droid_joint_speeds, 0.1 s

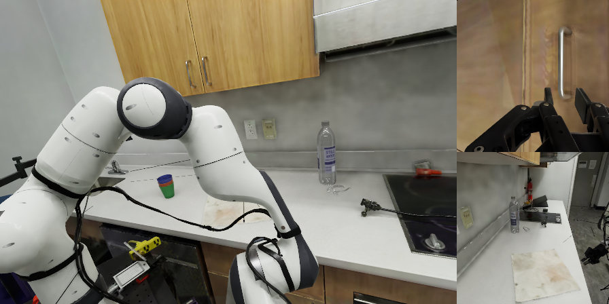R joints -17 49 -20 -126 91 108 -66, 442 -120 -81, 47 70 -55, 51 29 81, 30. Camera 125 -570 542, 50 81 -31, 81 -57 -17

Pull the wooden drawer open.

[0.07, 0.07, 0.14, 0.04, 0.18, 0.10, -0.02, 0.66]
